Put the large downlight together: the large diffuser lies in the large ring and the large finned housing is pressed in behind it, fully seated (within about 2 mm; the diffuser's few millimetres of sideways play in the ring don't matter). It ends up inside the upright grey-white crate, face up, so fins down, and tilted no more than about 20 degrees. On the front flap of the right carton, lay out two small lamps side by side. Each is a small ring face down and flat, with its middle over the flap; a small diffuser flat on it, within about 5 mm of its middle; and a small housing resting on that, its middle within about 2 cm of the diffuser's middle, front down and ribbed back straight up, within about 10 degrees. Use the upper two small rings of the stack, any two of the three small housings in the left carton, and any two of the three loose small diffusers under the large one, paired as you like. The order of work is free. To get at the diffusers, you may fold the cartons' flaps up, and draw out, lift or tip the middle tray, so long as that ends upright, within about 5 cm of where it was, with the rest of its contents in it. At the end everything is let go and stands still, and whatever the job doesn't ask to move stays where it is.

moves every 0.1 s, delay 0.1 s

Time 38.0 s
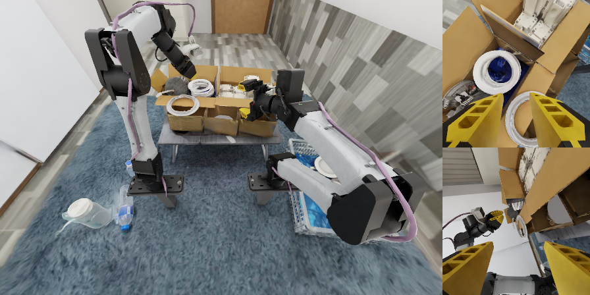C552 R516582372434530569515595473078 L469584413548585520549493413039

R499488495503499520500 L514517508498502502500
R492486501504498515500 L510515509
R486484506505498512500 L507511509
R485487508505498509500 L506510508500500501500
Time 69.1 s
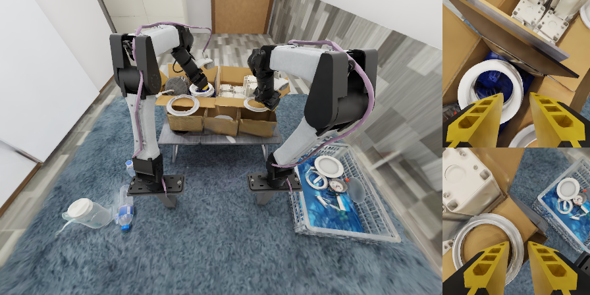C552 R550602384535589530566500425028 L479598419546587516546492412039

R504502496499502498500
R504502496499502498500
R504501496
R504501496
R504501496
R503499497 L501503499
R503497498 L503507499
R501487499 L504511499
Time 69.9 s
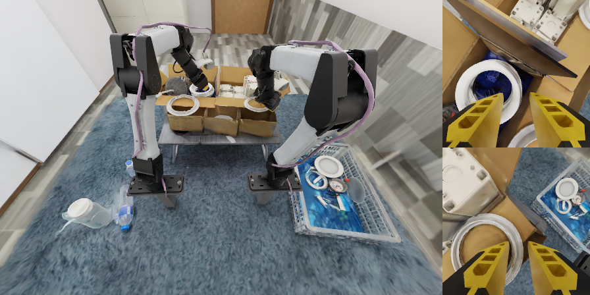C552 R551602384535589529565499424028 L479599418547587515546491412039

R500478501 L504512502
R500466498 L505509504504499499500
R500460492 L504505505504499499500
R501471489 L503498506505499499500
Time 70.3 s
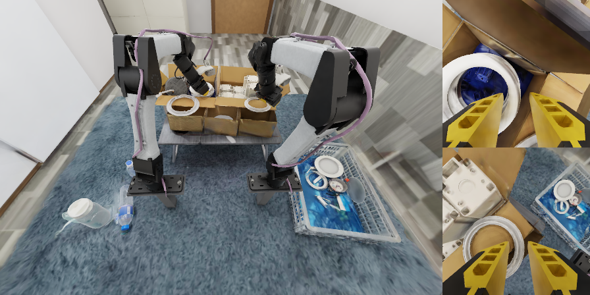C552 R551596385536589529564499423028 L480606417546588512545488412039

R502476482 L502494506505499499500
R502479477 L502494504504499499500
R501476478 L502494503504499499500
R501475481 L501494502503499500500
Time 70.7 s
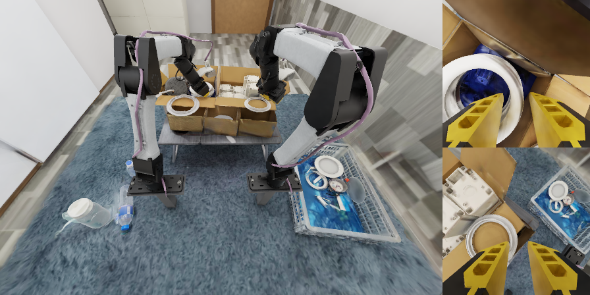C552 R551590380537589526564497423028 L480607418547587514545490411039

R501478484 L501494501
R500484488 L500493500
R500486489 L500494499
R500486490 L500495499
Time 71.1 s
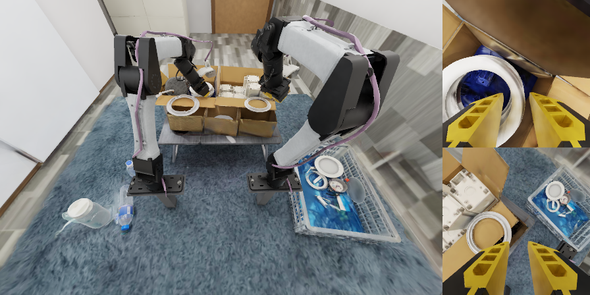C552 R552586376537589526564496423028 L480608418547587515545490411039

R500485491 L500495499
R500484491 L500495499
R500485491 L500495499
R500487492 L500495498
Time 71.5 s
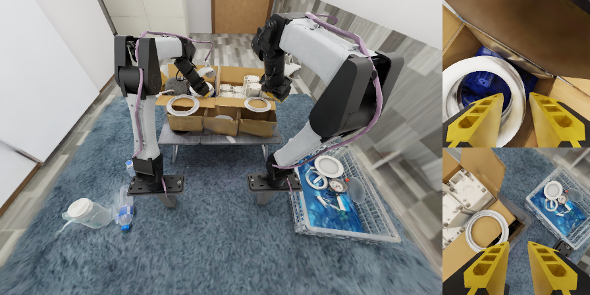C552 R552584374537589526564496423028 L480608419548587515545491411039

R500489495 L500495498
R500490497 L499495498
R499491498 L499495498
R499491499 L500495498
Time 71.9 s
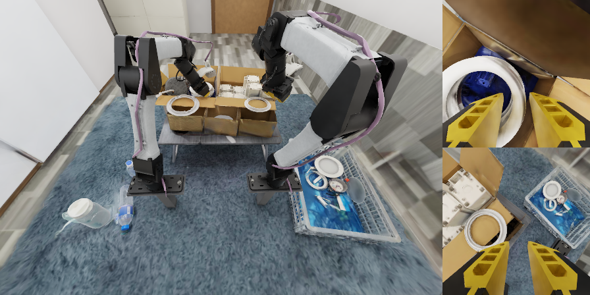C552 R552583373537589526563496423028 L480608419548587515545491411039

R499492499 L500495498
R499491499 L499495498
R499492499 L499495498
R499492499 L500495498
R499492499 L500495498
R499492499 L500495498
R499492499 L499495498
R500492499 L500495498
R500494499 L499495498
R500498500 L499495498
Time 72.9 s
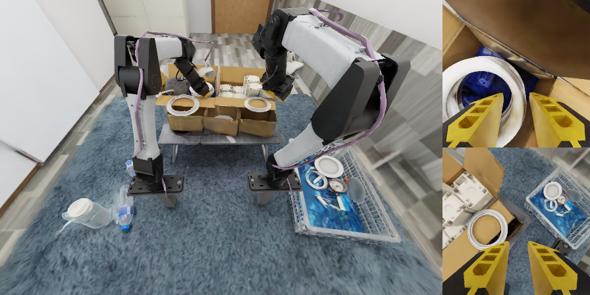C552 R552582372537589528564498423028 L481608419548587516545491411039

L499495498
L499495498
L499495498
L499495498
L500495499
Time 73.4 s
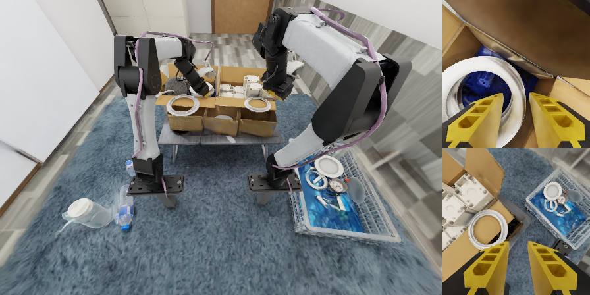C552 R552581372537589528564498423028 L481608419547587516545491411039

L499496499
L499496500
L498496501
L498496501
L498497501
L498497501
L498497501501499500494
L498497501501499500494
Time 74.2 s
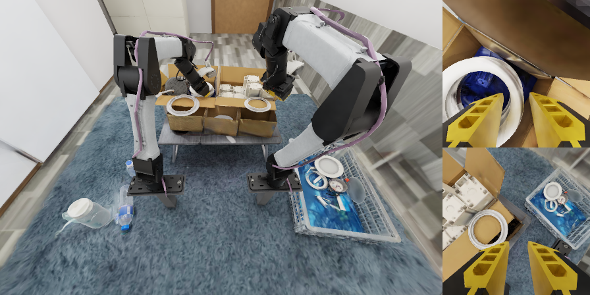C552 R552581372537589528564498423028 L481608418547587516545491411038

L498496501501499500488
L499496501501499500488
L498496502501499500488
L499496502501499500488
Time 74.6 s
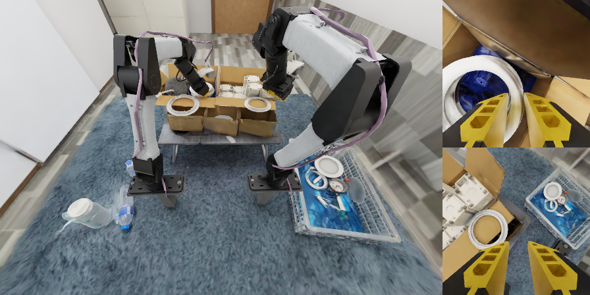C552 R552581372537589528564498423028 L481608418547587515546491412023

L499495502502499500489
L499496502502499500491
L499496502502500500494
L499496503502500500494
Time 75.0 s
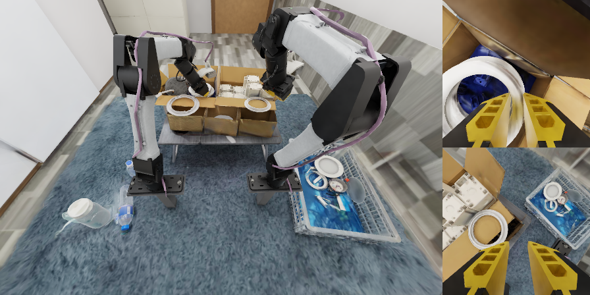C552 R552581372537589528564498423028 L481608417547587515546490412017

L499496503502500500504
L499496503
L499496503
L499496504
L499496503
L499496503
L499496503
L499496503
L499496503
L499496503
L499496503
L499496503
L499496503
L500496503
L500496503
L500496502
L500496503
L501496502
L501496502
L501496502
L501496502
L501496502
L501496502
L501497502
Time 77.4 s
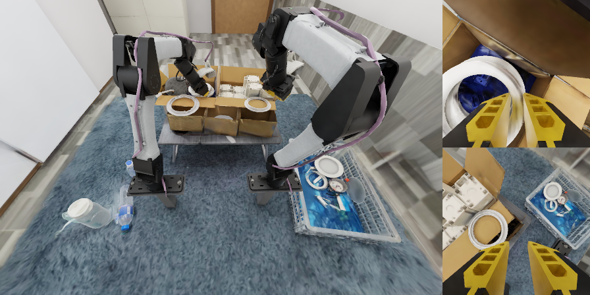C552 R552581372537589528564498423028 L481608417547587515546491412017

L501498502
hold
hold
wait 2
R498500499501500503540 L500495500
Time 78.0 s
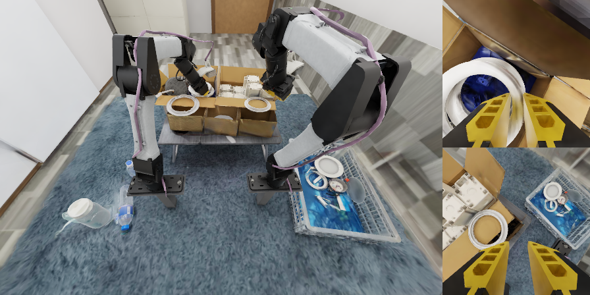C552 R552581372537589528564498423028 L481607418547587516546492412017

R496500499502499506540 L500490500
R490500499506498512531 L500478498
R484500498509497519511 L500470495
R479502497511495524506 L500466489494497498500
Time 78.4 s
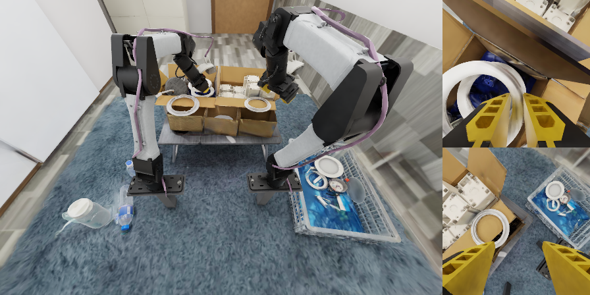C552 R551581373533589531564503423075 L481602419547586519546494411017

R477504497510495526500 L501468484490495495500
R473505500510493527500 L503473477483492490500
R471504502511492528500 L507476472478490486500
R470503503512492528500 L508476471475488483500
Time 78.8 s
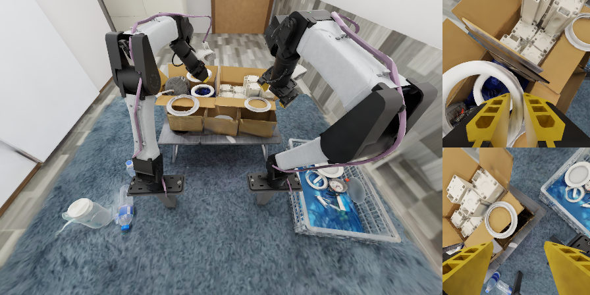C552 R546581370513590542562525426078 L482589418551584519549490413017

R469501504513492529500 L508476472474487482500
R468499505514491529500 L508476472474486480500
R468498505515491529500 L510475472474486479500
R468496506516491529500 L510472472475486479500
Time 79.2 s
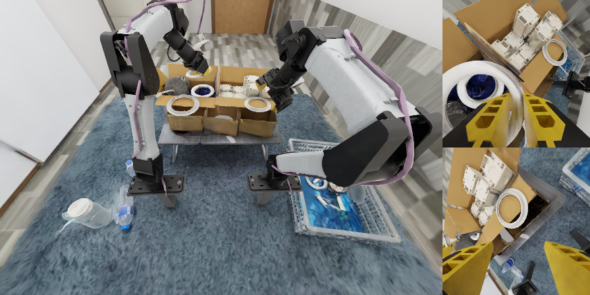C552 R541582369490585551555548432078 L484580412562578511556467424017

R468494506516491529500 L511467473476486478500
R468492507516491530500 L511465474476486478500
R468490506517491530500 L511466475476486478500
R468489506517491530500 L511470476474486479500
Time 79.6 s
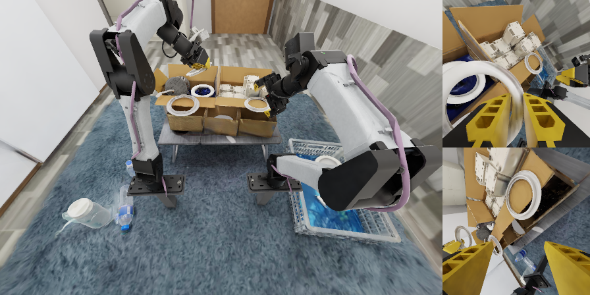C552 R535583369469574560544567440078 L486569405574567508557445439017

R468487505518491530500 L511474478472487480500
R468485505519491530500 L512482484473487480500
R470483505519491530500 L514489488473487480500
R471482504519491529500 L516496492474486479500
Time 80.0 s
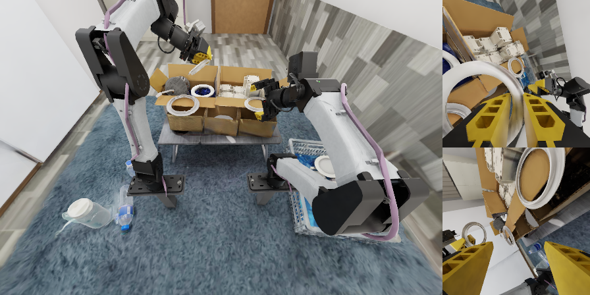C552 R528584368450555567526583451078 L489560398583555506553425460017

R472479504520491529500 L518497497476486479500
R471478505520492527500 L520497500478487478500
R469477507520492526500 L521495503480487478500
R469477510517492520500 L521495503482488479500
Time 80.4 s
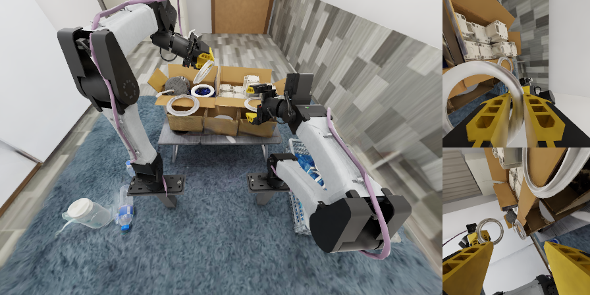C552 R521585370438533571505592462078 L492561395590542510543411488017

R475476513515495515500 L519494505484490481500
R482476514514497510500 L516493506487492483500
R488481513512499506500 L515494506488492484500
R491486510510499504500 L514497504488493486500
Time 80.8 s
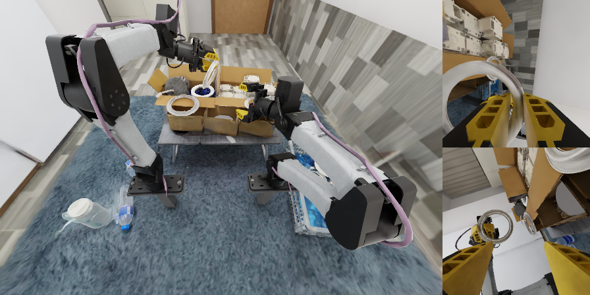C552 R514583373430520569495595468078 L497560395594530515529405506017

R492488508508499503500 L513497503489493487500
R493490505508499503500 L509496504492495490500
R493491504507499502500 L508498505493494491500
R493491504507498502500 L508501505492493491500
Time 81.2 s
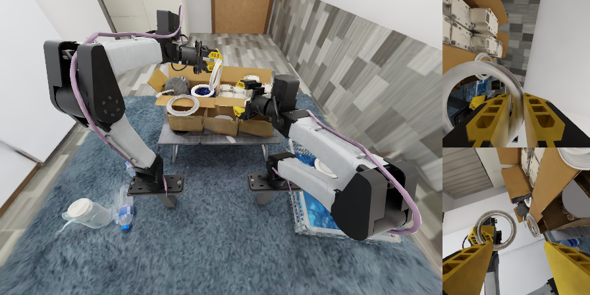C552 R512582376431518570493595470078 L500559394596521518517403518017

R493493504507498502500 L508504503492493492500
R494493503506498502500 L507504504493494493500
R495491501507498502500 L504502505496495495500
R497491499507498502500 L502503505497497497500
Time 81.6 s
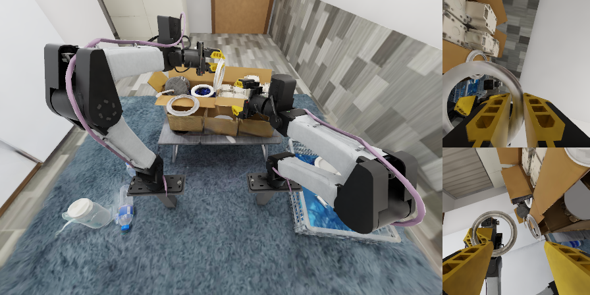C552 R510582377431518570493595470078 L502559394596515522510404525017

R497491499507498502500 L501504504498498499500
R497492498506497502500 L501506503
R497493498506497501500 L501507503
R497493497506497501500 L501507503
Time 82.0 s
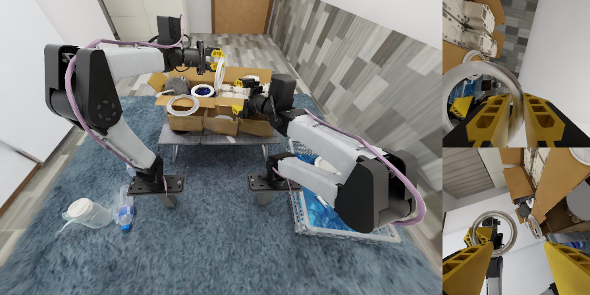C552 R510582378431516571493595471078 L503558394596514523508404526017

R497493497506497501500 L501507503
R497493497506497501500 L501507503
R497493497506497501500 L501507503
R497493497506497501500 L501507502
R497495497505497501500 L501507502
R497497498504498501500 L501506501
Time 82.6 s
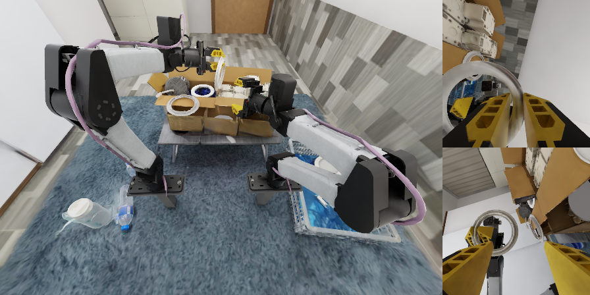C552 R510581378431515571492596472078 L503558394596514524508404526017

R498498498502498500500 L501505501
R498498498 L501505501
R498498498 L501505501
R498499498 L501505501
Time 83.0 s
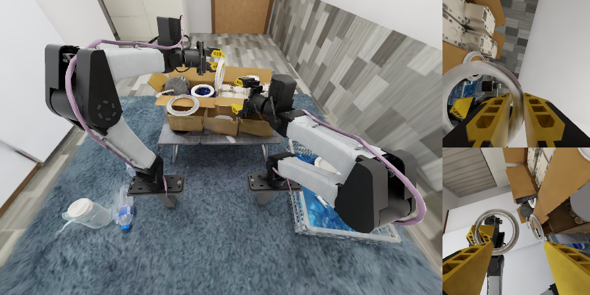C552 R510581378431514571492596474078 L503558394596514524507404526017

R498498498 L501505501
R498498498 L501505501
R498498498 L500504501
R498498498 L500504501
R498498498 L500503501
R498498498 L500502501
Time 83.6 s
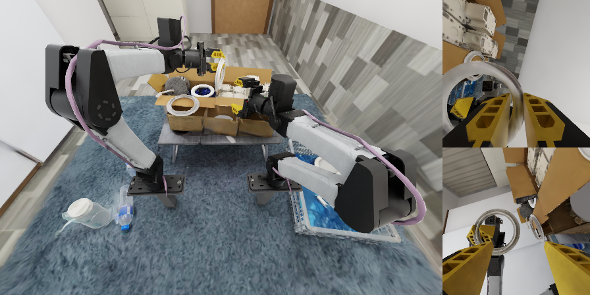C552 R510581378431514571492596474078 L503559394596514524508404527017

R499499499 L500502501
L500502501
L500502501
L500502501
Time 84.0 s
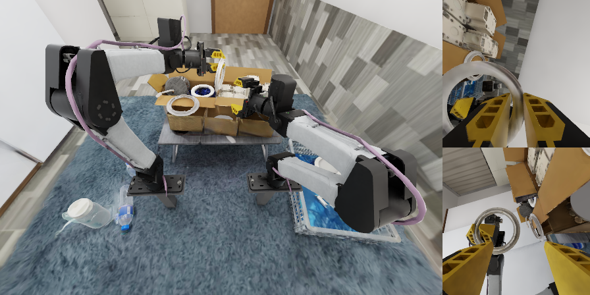C552 R510581377430514570493596474078 L503559394596514524508404527017

L500502501
R493499503501500502500 L500502501
R486499506501500504500 L500502501
R476499511502500508500 L500502501
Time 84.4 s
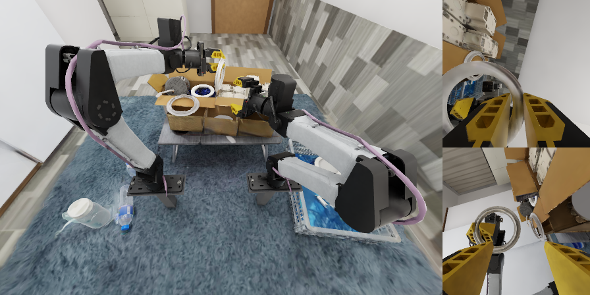C552 R508580377429512569493597475078 L503559394596514524508404527017

R474502516501503509500 L500502501
R481500516501505509500
R487494517502506509500
R491489516504506508500
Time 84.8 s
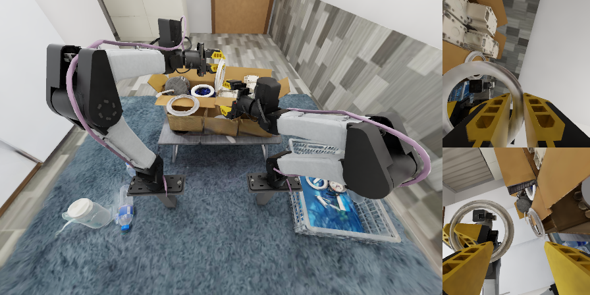C552 R499584380426511566490595472078 L503560395596515524508404527017

R491490515503505507500
R494492511502505506500
R496490511502505505500
R497490511502504504500
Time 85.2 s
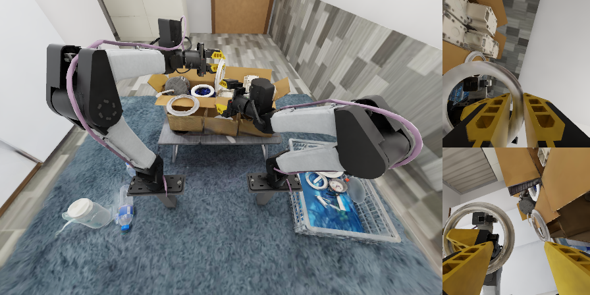C552 R495584383427508567486595474078 L503560395596515524508404527017

R496493512501503503500
R497492510501503503500
R496490510502503503500
R495490510502503503500
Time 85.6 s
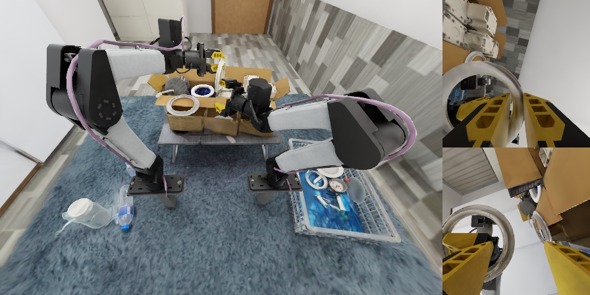C552 R494585385427507568485595474078 L503560395596515524508404527017

R495491510501503503500
R496491509501503503500
R498491507501503503494
R499491507501503503494
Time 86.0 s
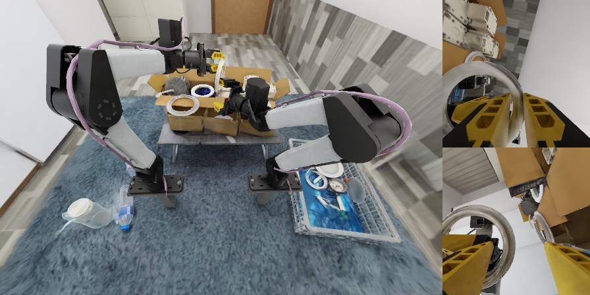C552 R492585386427506568485595475077 L503560395596515524508404527017

R500492506501503502488
R500493506500503502488
R500493505500502502488
R500493505500502502488
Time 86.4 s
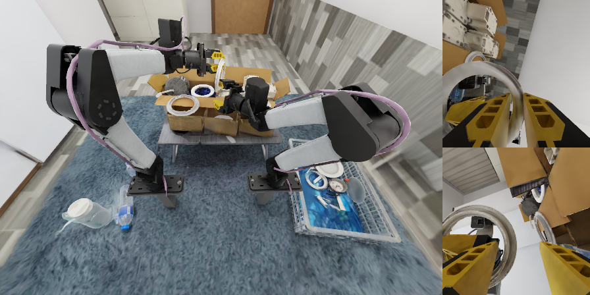C552 R492584386427506569484596475062 L503560395596515524508404527017

R500494505500502502488
R500495505500502502488
R500497504499502501488
R500499504498502501488
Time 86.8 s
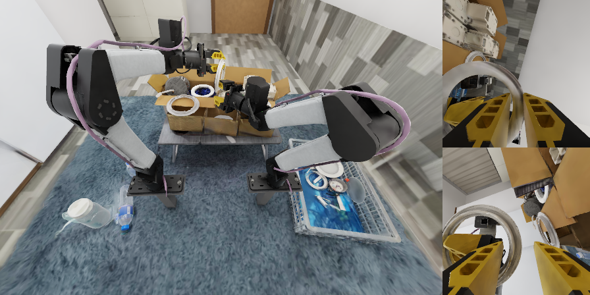C552 R493583387428503570483596477044 L503560395596515524508404527017

R500501503498501500488
R499503502497501500488
R499505502496500499488
R499507501496500499488 L500497500
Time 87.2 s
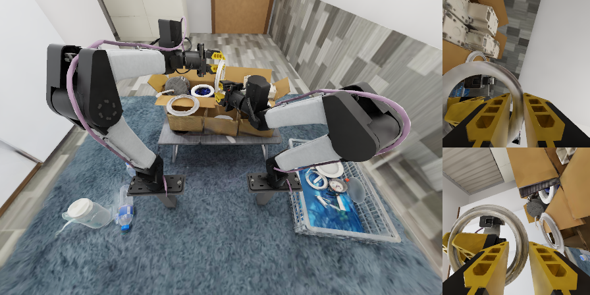C552 R493581388429501570481596480026 L503560395596515524508404528017

R499508501496500499488 L500497500
R499508501497500498488 L500497501
R498507501498500498489 L500498502
R498507500498500497489 L500499503
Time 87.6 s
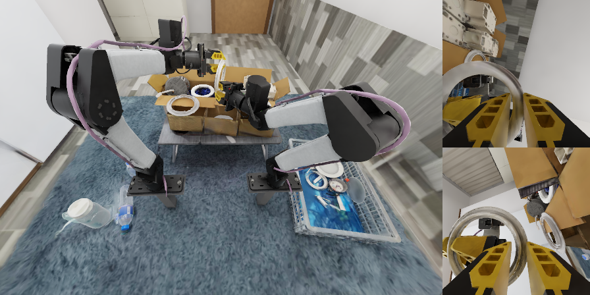C552 R493581388429501571479595478021 L503560394597514522508404525017

R498507500498500497494 L499499503498497499500
R498507500498500497494 L499500503498497500500
R498507500499499497494 L499500503498497500500
R498507500499499497504 L499500503498497500500
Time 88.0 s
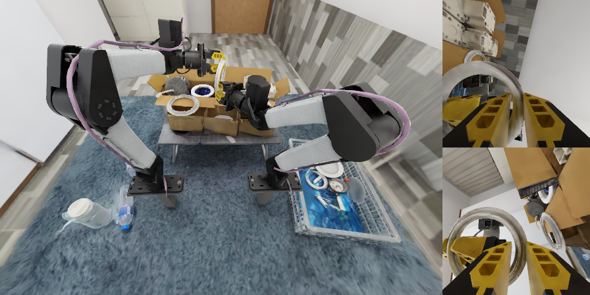C552 R493581388429501571479595477020 L503560394597514521508403525017

R498507500499499497500 L499500503498497500500
R498507500499499497500 L499500503498497500500
R498507500499499497500 L499500503498497500500
R498507500499499497500 L499500503498497500500
R498506500499499497500 L499500503498497500500
R498506500499499497500 L499499503498498500500
R498505499499499497500 L500498502
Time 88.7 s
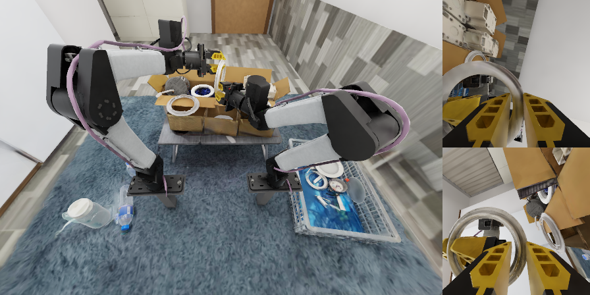C552 R493581388430502571479595477020 L503560394597514522508404525017

R498505499499499497500 L500498502
R498505499499499497500 L500498501
R498505499 L500498501
R498505499 L500498501499499499534
R498505499 L500498501499499499534
